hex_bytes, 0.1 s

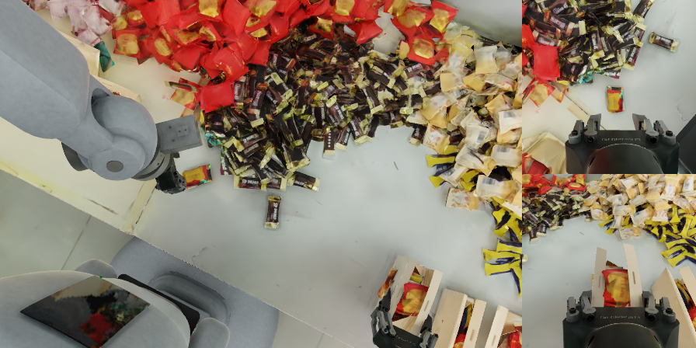R 259 872 -93, 30 70 64, 91 -1 -42, 65. L -146 850 138, 10 99 2, 25 0 -97, 50. Camera 960, 0 99 15, 100 0 0

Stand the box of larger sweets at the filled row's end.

80380380280080080062080080080080080080082B
